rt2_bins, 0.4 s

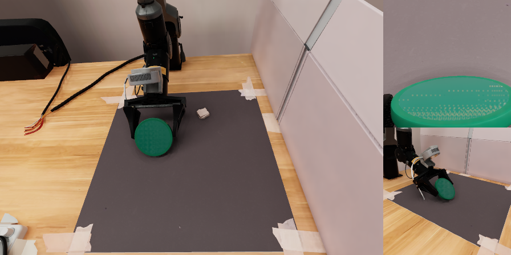R 323 0 37, 90 1 -43, 1 -100 0, 87. Camera 580 120 370, -62 -8 -78, -3 100 -8

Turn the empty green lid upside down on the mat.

0 116 128 123 127 140 129 42
